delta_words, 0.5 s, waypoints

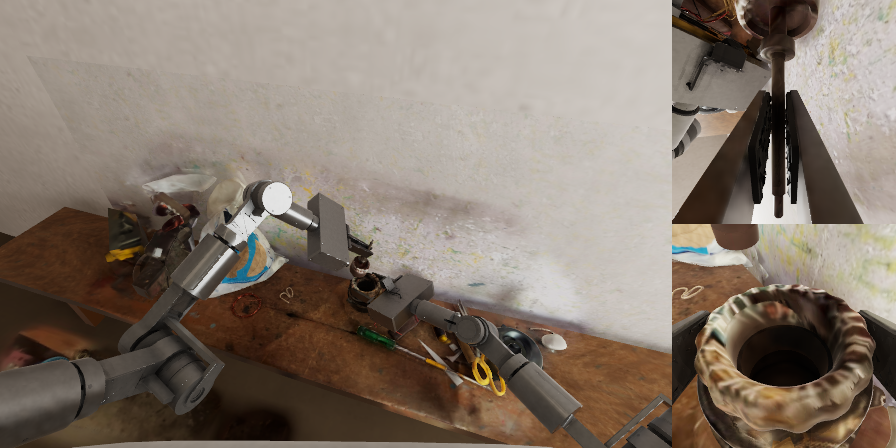R 88 733 585, -63 37 68, 74 1 68, 79. L 78 576 567, 73 66 17, -6 -19 98, 7. Base. Camera 809, 0 65 76, 100 0 0

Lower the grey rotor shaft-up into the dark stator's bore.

R right 1 down 2 near 1 tipaway 0 close 41 L right 10 down 6 away 12 tipnear 6 ccw 4 tipright 8 close 7 B500500500
